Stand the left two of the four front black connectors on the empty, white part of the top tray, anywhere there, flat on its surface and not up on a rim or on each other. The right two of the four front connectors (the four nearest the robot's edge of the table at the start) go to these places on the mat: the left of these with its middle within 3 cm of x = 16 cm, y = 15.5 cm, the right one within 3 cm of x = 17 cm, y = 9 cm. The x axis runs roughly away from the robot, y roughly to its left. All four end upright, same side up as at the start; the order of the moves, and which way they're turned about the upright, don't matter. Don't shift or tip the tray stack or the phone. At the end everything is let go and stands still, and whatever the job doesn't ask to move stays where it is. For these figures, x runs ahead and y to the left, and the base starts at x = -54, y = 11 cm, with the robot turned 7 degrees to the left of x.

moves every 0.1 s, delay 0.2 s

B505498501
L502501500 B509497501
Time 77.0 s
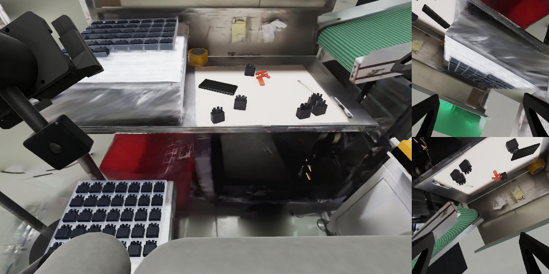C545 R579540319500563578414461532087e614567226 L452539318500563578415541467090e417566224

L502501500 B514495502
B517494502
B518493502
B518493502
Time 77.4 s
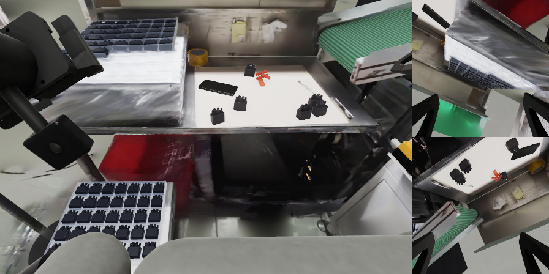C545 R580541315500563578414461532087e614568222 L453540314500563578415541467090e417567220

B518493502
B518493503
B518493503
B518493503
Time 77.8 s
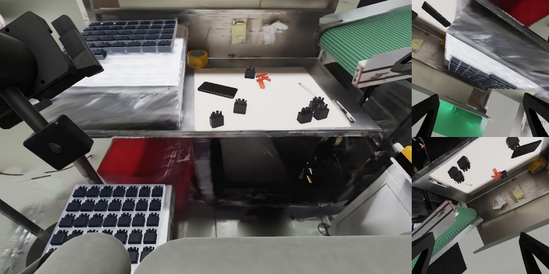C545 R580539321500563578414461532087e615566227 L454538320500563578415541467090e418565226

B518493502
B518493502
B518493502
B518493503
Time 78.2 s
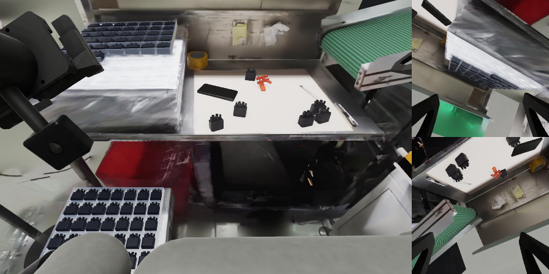C545 R582539315501563578414461533087e616566222 L455539316501563578415541468090e419565222

B518493503
B518493503
B518493502
B518493502
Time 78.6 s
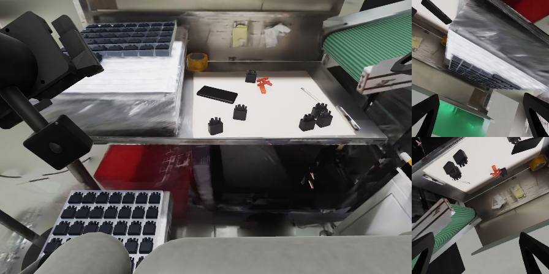C545 R579540318500563578414461532087e613566225 L452539317500563578415541467090e416565224

B518493502
B518493502
B517493503
B517493503
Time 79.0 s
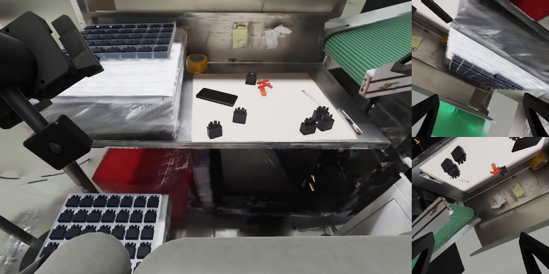C546 R576543315500563578414461532087e611569222 L450542313500563578415541467090e414568220

B517494503
B518494502
B518493502
B518493502
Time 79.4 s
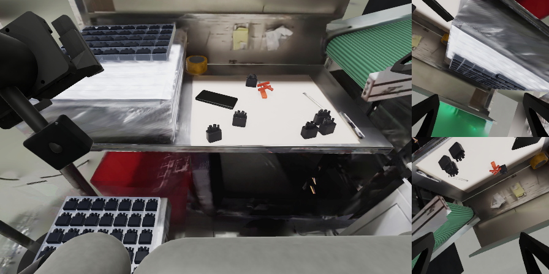C545 R578539322500563578414461532087e613566229 L451539321500563578415541467090e416565227

B518493503
B518493503
B518493503
B518493502
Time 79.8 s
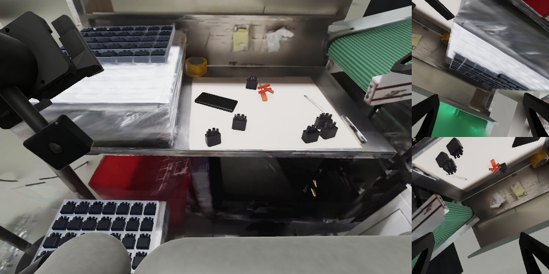C545 R579540320500563578414461532087e613566227 L452539319500563578415541467090e417566225

B518493502
B518493502
B518493503
B518493503
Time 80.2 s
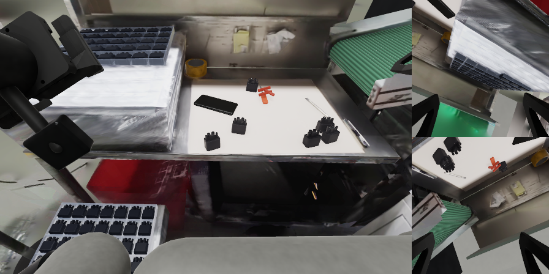C545 R583538321500563578414461532087e618565228 L457538319500563578415541467090e421564226

B518493503
B518493502
B518493502
B518493502
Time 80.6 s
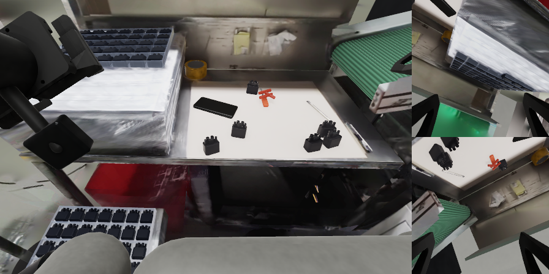C545 R577541321500563578414461532087e612568227 L451540320500563578415541467090e415567227

B518493503
B518493503
B518493502
B518493502
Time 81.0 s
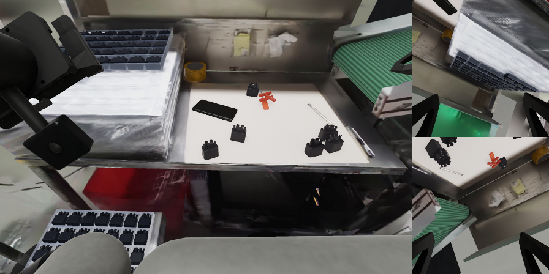C544 R577540319500563578413461531087e613566227 L451539317499563578415541466090e416565224

B518493502
B517493503
B517494503
B517494503
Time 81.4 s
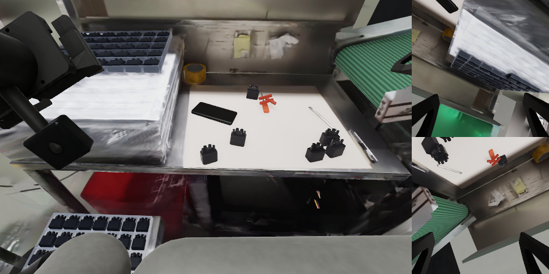C545 R579540318500563578414461532087e613567225 L453539317500563578415541467090e417566224

B518493502
B518493503
B518493502
B518493503
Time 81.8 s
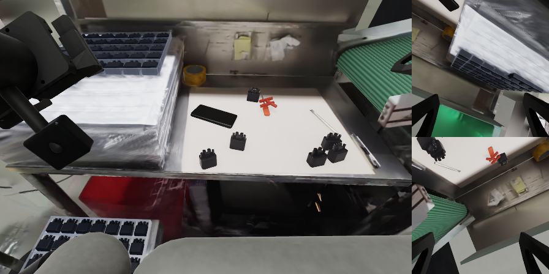C545 R582543320500563578414461532087e617569227 L455542319500563578415541467090e420569225

B518493503
B518493502
B518493502
B518493502
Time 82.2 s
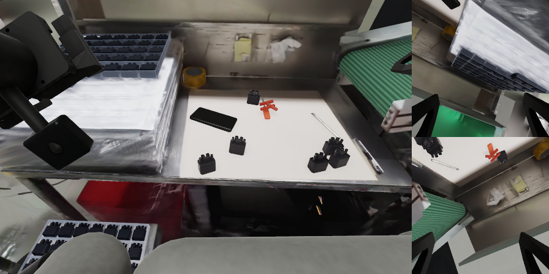C545 R579541318500563578414461532087e613568225 L452540318500563578415541467090e416567224

B518493503
B518493503
B518493503
B518493502
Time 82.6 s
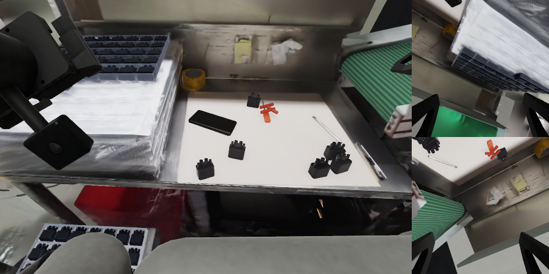C545 R579539320500563578414461532087e613566227 L452538319500563578415541467090e416565225

B518493502
B518493503
B518493503
B518493502
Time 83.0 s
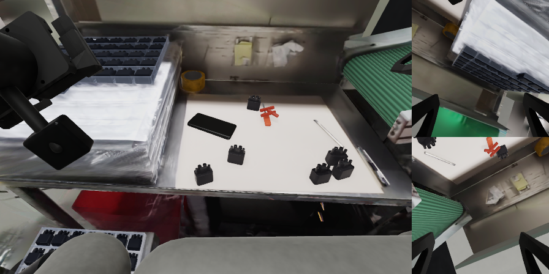C545 R579539321500563578414461532087e613566228 L452538320500563578415541467090e417565226

B517493502
B517493503
B517493503
B513495502
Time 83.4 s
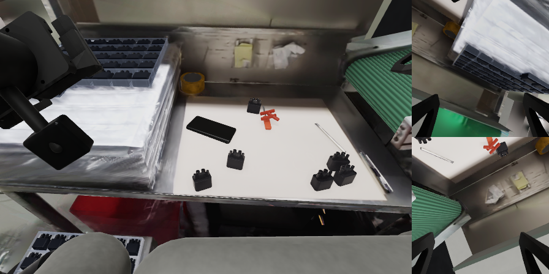C545 R578540317501563578414461532087e612567224 L451540317500563578415541467090e415566223

B509496501
hold
hold
hold
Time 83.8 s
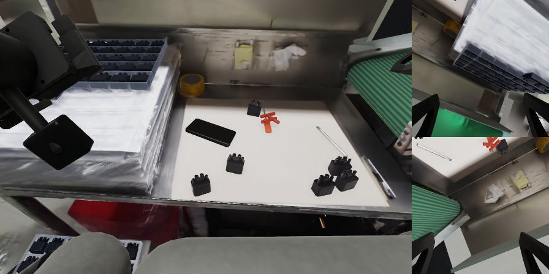C545 R579539315501563578414461532087e612565222 L452538315500563578415541468090e416564221

hold
hold
R499512502496502502466 L507507502499501501483
R499524504492504504466 L515514504497502502483
R498532505489506506478 L524521507495504504492
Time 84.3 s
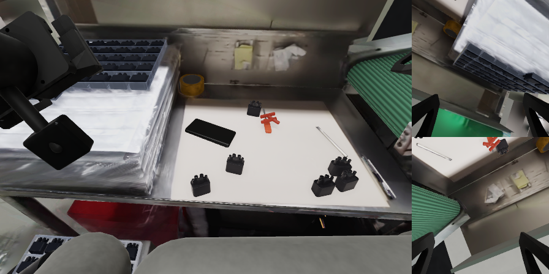C545 R578539315501564577414460534076e612565221 L452538315500563578415541467081e415564222

R499532505488507506500e500505504 L526525509494506505500e493490512
R499526504490506504500e501505506 L523522507495506505500e493488509
R499518503492506504500 L523520507495505505500
R500518504491507504500 L526523507494506505500
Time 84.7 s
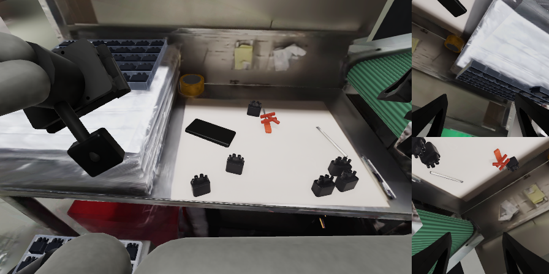C545 R578553317501576565422460548052e613566221 L463548318501569572410532470072e413559225

R499522504489506504500 L526526507493507505500
R498523503489506503500 L526525507493508506500
R498522503489507503500 L527525508492509506500
R498522503489506503500 L527524507492508505500
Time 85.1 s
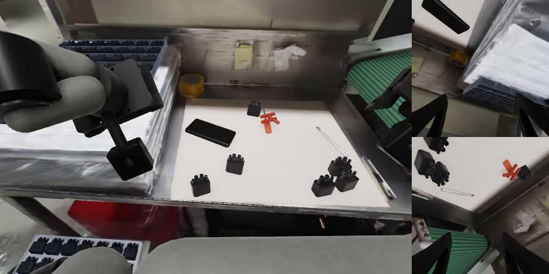C545 R578561318501584554431462561052e614564223 L472557321502576566406523476072e410552233

R498521503489506502500 L527524507492508505500
R498522502488507502500 L527525507492510506500
R498520502490506502500 L525523506493509505500
R498521502490507502500 L525520507494509504500
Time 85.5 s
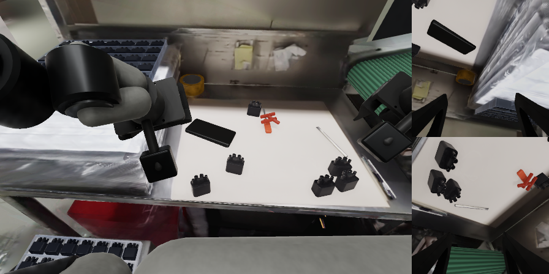C545 R577568319502591542438468572052e616562226 L481567323503582557402514484072e409545244

R498522502488508502500 L527522508493509505500
R497520502489506501500 L524521507493509505500e508471537
R498519503490506500500 L525521507493509504500e511470536
R499520503489508500500 L526518509495510504500
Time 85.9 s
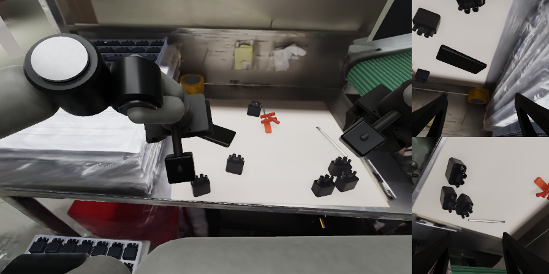C545 R576577320502596528446477581052e618558231 L491577326504589546401508493072e411537258

R499519502489507501500 L526520506494510504500
R499519503490507500500 L524522507493509504500
R500521503489508500500 L527524507493510503500
R499521502489508500500 L526525506493510503500e528475534
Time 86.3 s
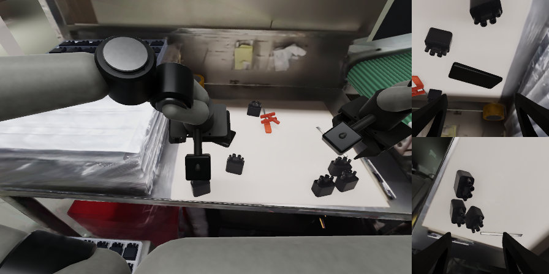C545 R576584321503599514456488589052e620554237 L500584330505592539400503504072e417527272

R499521503490508499500 L525527504493510503500e531475532
R499522503490507499500 L524522507495509504500
R499522502490506499500 L523518508496508502500
R500514502494505499500 L514516503497506502500
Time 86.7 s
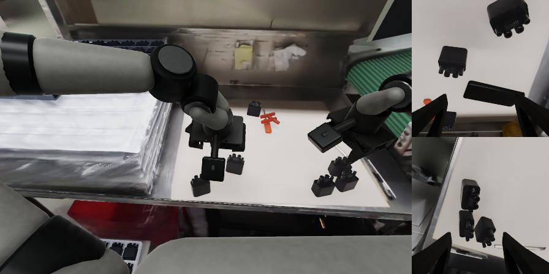C545 R576593322503600499466502594052e621550244 L510594333506595529401501516072e427521284

R500512502495504499500 L510515501497505501500e519489512
R500513502495504499500 L509516501497504501500e519488512
R500515501495504499500e502488514 L507512504498503502500
R499512501497503499500e503487512 L509507504499503500500
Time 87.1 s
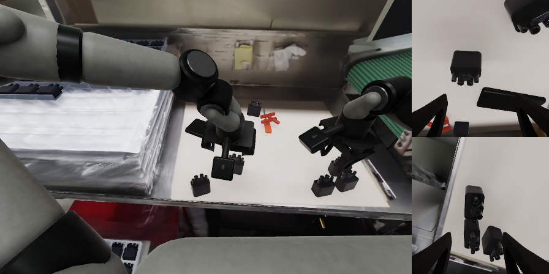C545 R576599322504599489473511596052e621548249 L514601334505597524402500522072e435519291

R498500505501501499500 L506507503499503500500
R501497509502501499500 L504508500499503501500e510495505
R501504503499502499500 L503509499e510495505
R500506501498502499500 L503508500499502501500
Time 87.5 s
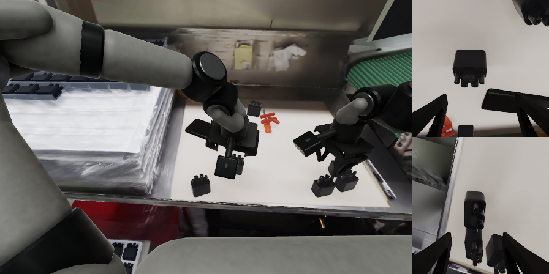C545 R575603322504599485476515596052e621545253 L517603335506597523403501525072e440517294

R500506501498502500500 L504504503
R500507500497502500500 L503505503499502500500
R500504500e500492506 L502504501
Re501493504 L501502499
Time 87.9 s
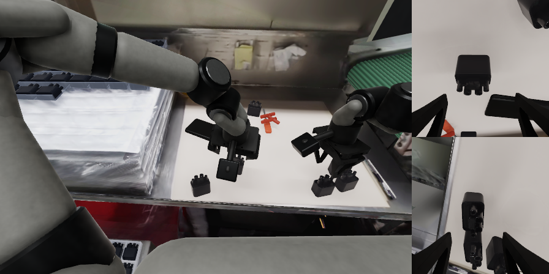C545 R576605322505598483478518596052e621543255 L519605336506597523403500526072e442517295

R499496503 L500502498
R499496504 L500502499
R499498502 L500502498
R499498501 L500502498
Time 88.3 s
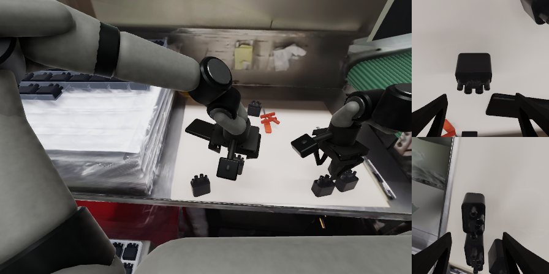C545 R576607322505598481479520596052e621542256 L519605336506597523404500526072e443517296

R499498501
hold
hold
hold
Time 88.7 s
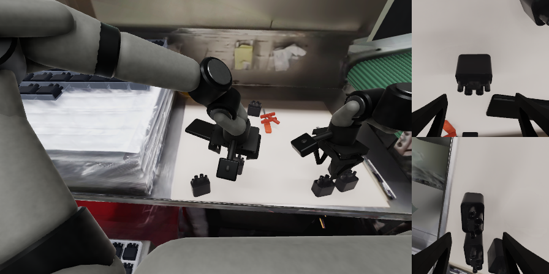C545 R576606323504598481479519596052e621542256 L519606336506597522404500527072e443517296

hold
R501504498 L502504500
R502508496 L505508501
R503515494 L506514502
R504519492 L506517504
R503520491 L504516503
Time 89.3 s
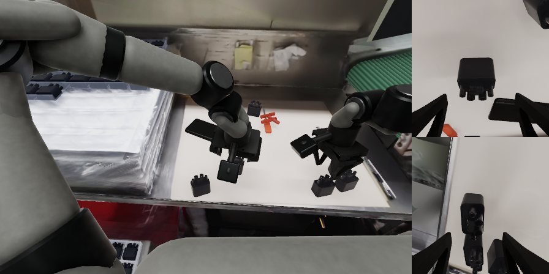C545 R576608322505598483479518596052e621543255 L520609336506597522404500528072e444518297

R502518493 L503514503
R501515496 L502510504
R501513496 L502509504
R502511497 L502506503
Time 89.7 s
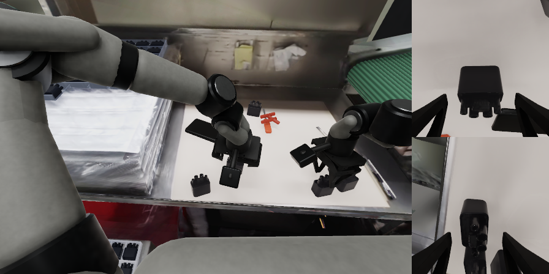C545 R577614320504598483480518596052e622546254 L521615337506598521404500528072e446522299

R502509497 L501505503
R501508497 L501503503
R501507497 L501502503
R501506498500500500466 L500501502500499501466
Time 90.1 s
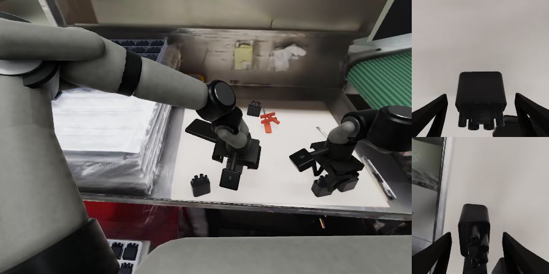C545 R577617320504598483480518596052e622546254 L521618337507598521404501528072e446525300

R501504498500500500466e502495502 L500499502501499501466
R501503498499500500478e502495502 L500498501501500500480
R501500500500500500489 L500498501501500500490
R501502498499500500489 L500498501500499500490
